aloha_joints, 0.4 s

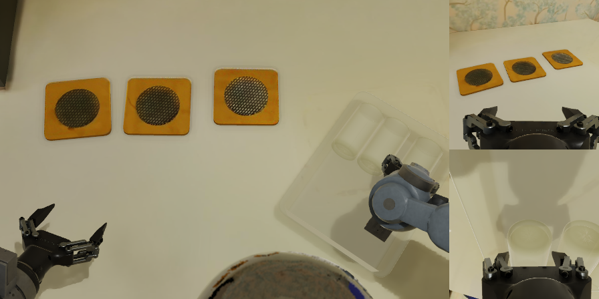R joints -1 32 -65 109 -65 -15 -70, 483 -329 34, 53 -34 -77, 54 84 0, 70. L joints 108 -79 -72 -136 -15 36 44, 307 311 156, 78 -26 -57, -29 -96 4, 103. Camera 21 34 1128, 40 3 -91, 6 -100 0
[1.882, -1.383, -1.254, -2.372, -0.265, 0.629, 0.777, 1.00, -0.026, 0.554, -1.136, 1.905, -1.139, -0.257, -1.226, 0.67]

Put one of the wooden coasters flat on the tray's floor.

[1.786, -1.179, -1.156, -2.268, -0.388, 0.686, 0.739, 0.90, 0.048, 0.462, -1.064, 2.057, -1.039, -0.236, -1.274, 0.69]
